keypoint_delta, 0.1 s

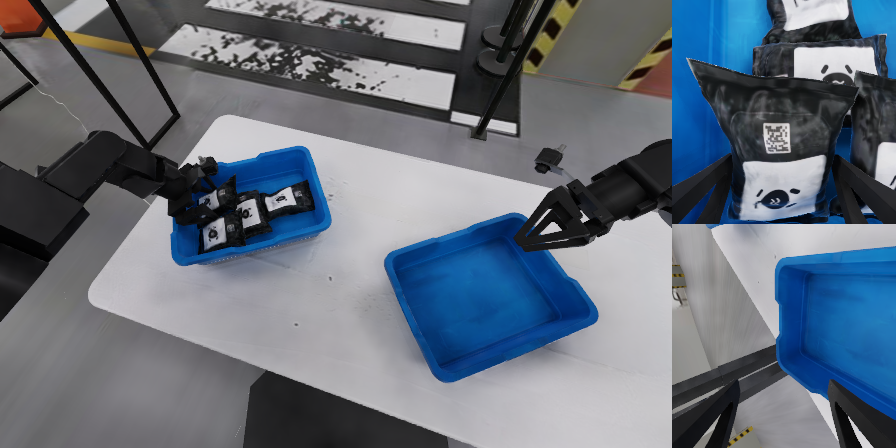R 282 398 197, -72 65 -25, 61 76 21, 67. L -277 565 374, 49 86 12, 25 0 -97, 76. Base. Camera 600, 0 87 50, 100 0 0

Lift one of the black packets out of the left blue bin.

R500500500498497499503504501 L503500502500500495498499504 B500500500
